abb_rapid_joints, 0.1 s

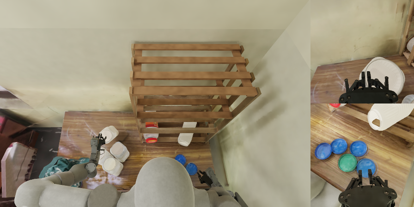R joints -63 36 9 -102 15 -11 23, 162 -293 170, 61 42 -67, 57 -82 0, 15. L joints -63 76 133 -99 -66 -45 38, 405 417 296, 95 4 -31, -1 -99 -14, 5. Camera 43 40 1412, 49 -1 -87, -1 -100 1
T_ROB_R: MoveAbsJ [-63.1,36.0,8.6,-101.7,15.3,-11.1,23.0], vmax, fine, tool0;
T_ROB_R: g_MoveTo 15.3;
T_ROB_L: MoveAbsJ [-63.3,75.6,132.7,-98.6,-66.2,-45.0,38.2], vmax, fine, tool0;
T_ROB_L: g_MoveTo 5.1;

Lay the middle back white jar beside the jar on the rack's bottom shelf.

T_ROB_L: MoveAbsJ [-55.7,75.8,127.0,-96.4,-52.1,-48.7,44.4], vmax, fine, tool0;
T_ROB_L: g_MoveTo 0.0;
